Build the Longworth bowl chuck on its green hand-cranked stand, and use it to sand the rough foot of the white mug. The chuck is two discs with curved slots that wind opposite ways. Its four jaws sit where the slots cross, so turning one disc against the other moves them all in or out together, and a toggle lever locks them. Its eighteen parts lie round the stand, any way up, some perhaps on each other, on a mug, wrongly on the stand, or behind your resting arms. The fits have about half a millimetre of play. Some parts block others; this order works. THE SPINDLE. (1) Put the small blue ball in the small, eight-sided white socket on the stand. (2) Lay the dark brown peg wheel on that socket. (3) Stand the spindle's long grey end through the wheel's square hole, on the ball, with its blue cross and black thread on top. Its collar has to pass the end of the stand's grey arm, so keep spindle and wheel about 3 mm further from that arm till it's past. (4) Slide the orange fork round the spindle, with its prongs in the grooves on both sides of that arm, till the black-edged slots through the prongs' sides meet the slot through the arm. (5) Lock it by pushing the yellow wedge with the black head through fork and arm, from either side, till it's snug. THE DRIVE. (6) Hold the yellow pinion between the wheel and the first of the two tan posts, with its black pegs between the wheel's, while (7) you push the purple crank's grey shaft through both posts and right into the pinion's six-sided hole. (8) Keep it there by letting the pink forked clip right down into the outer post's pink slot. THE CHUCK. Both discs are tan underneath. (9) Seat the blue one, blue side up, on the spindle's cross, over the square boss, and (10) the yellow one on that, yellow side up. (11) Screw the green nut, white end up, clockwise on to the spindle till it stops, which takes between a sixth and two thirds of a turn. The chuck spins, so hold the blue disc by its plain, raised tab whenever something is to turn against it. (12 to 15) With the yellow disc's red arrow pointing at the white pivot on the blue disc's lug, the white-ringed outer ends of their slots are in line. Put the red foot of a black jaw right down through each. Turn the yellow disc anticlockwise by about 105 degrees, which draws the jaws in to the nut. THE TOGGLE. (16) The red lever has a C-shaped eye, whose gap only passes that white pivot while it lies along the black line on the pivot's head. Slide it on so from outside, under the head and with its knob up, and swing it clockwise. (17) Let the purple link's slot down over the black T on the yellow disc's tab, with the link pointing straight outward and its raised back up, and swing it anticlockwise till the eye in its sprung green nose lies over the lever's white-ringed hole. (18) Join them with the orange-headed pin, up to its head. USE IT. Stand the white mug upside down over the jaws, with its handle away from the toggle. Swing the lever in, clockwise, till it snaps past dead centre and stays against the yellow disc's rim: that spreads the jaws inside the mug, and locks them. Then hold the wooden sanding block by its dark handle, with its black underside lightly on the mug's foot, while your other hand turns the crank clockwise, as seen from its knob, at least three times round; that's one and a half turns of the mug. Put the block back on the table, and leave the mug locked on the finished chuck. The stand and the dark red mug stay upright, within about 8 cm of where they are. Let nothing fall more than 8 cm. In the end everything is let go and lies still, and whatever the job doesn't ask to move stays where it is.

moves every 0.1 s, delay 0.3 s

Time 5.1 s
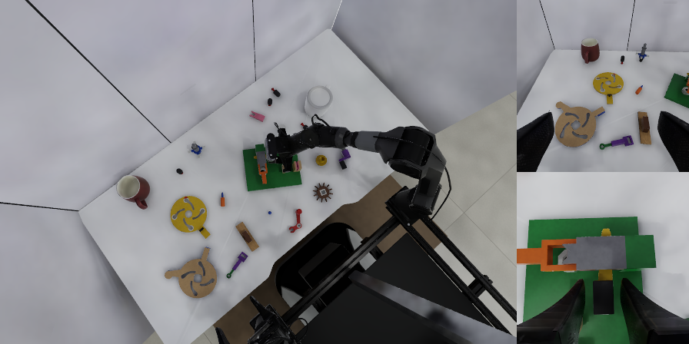C579 R512741317449585492488501599021 L488686205442547567575499566100

R501500500500500500492
R501500500500500500492
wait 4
R504500501
R506500502
R509500502
R511500501
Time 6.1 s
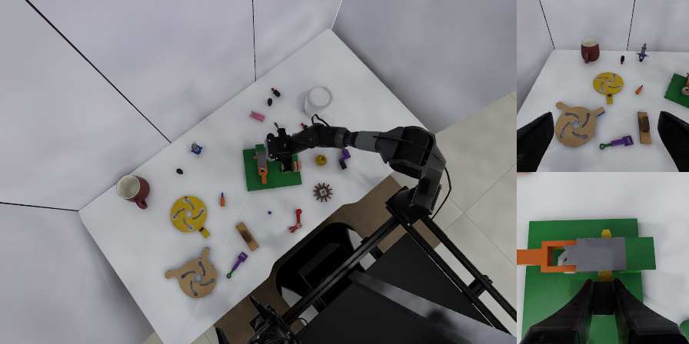C579 R511741317448585492487501599018 L488686205442547567575499566100

R500500500500500500490
hold
hold
hold
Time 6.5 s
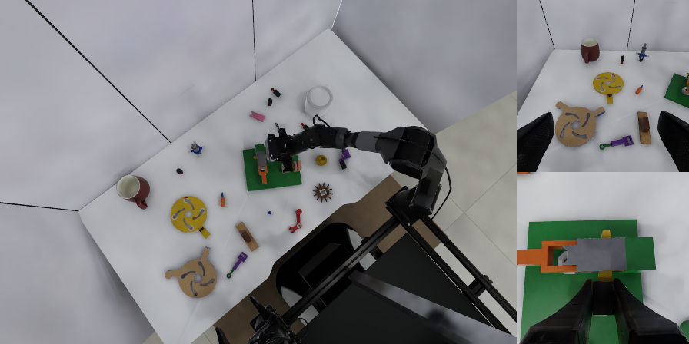C579 R511741317447584493487500599018 L488686205442547567575499566100

R502501501
R503501501
R505503502
R507505502499500498490
R508506502
R510507503499501497490
R512507503499501497490
R514506503
R515505503
R517505503499501498490
R500500500500500500490
R500500500
hold
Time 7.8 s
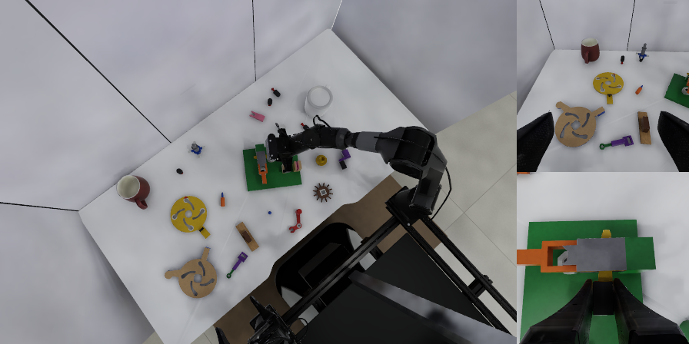C579 R512741317446584494488500599018 L488686205442547567575499566100

hold
R502502501500500499507
R504503501
R506505502499500498500
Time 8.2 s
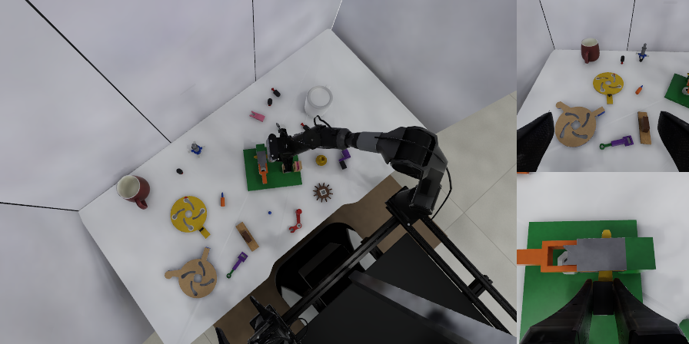C579 R512741317446584494488500599018 L488686205442547567575499566100

R508507502499500497500
R510509502498500497500
R511510504499501496500
R512511504498501497500
R512512504498501498500
R512512504498501499500
R512512504498501500500
R512512502498501497500
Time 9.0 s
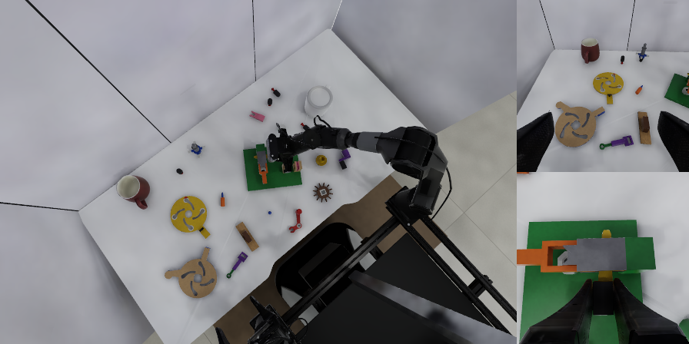C579 R512741317446584494488500599018 L488686205442547567575499566100

R512511502499500494500
R512510502499501491500
R511509503500501490500
R510510503500501493500
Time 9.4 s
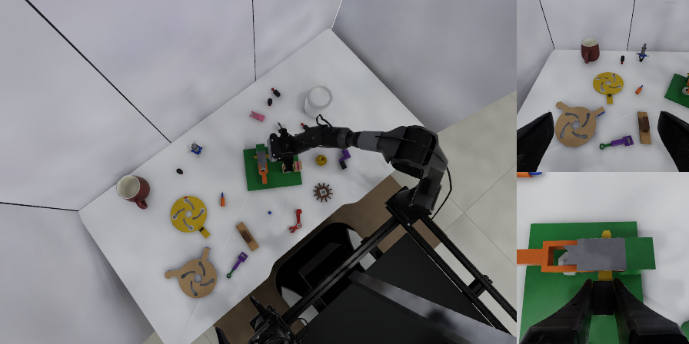C579 R512741317445583493488500599018 L488686205442547567575499566100

R509510502499501495500
R509512503499501498500
R509512503499501499500
R509512503
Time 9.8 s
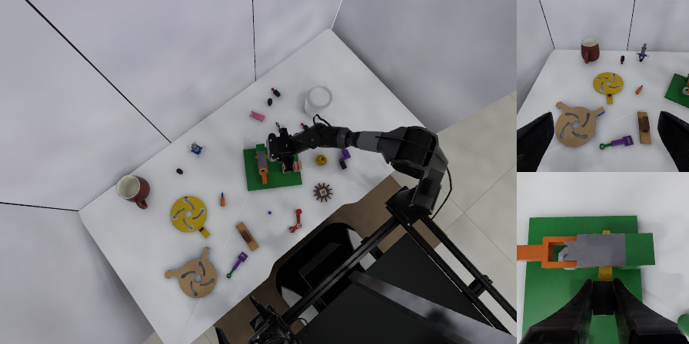C579 R513740317449586493488501599018 L488686205442547567575499566100

R509512503
R509511503
R509511503
R509511503
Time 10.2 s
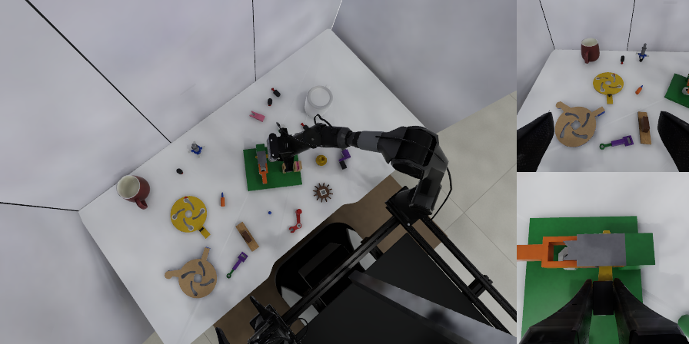C579 R513740317448585493488501599018 L488686205442547567575499566100

R508511503
R508510503
R508510503
R510508503
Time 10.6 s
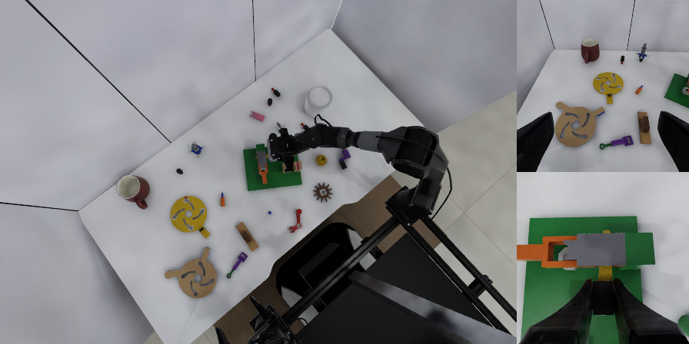C579 R513741317448585493488501599018 L488686205442547567575499566100

R512505503
R513503503499500498500
R513503503
R512502502500500499500
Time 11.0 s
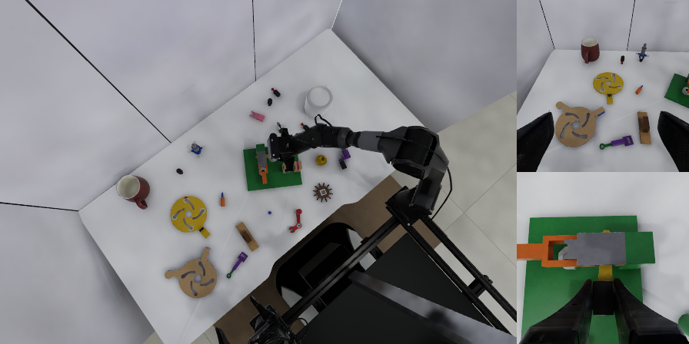C579 R514741317448585493488501599018 L488686205442547567575499566100

R512501502
R511501502
R510500501500500501500
R509499501
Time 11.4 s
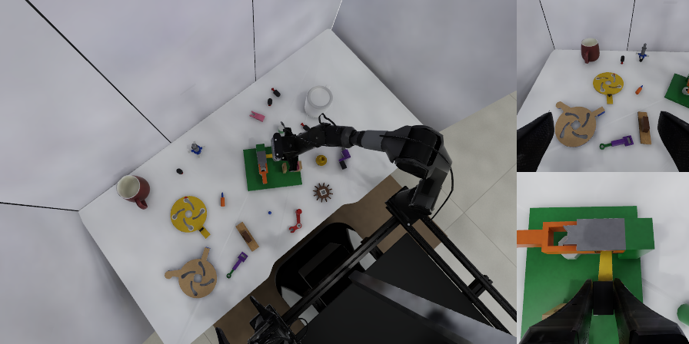C579 R517741317449586493488501599018 L488686205442547567575499566100

R507498501
R506497501
R506496500
R503495500
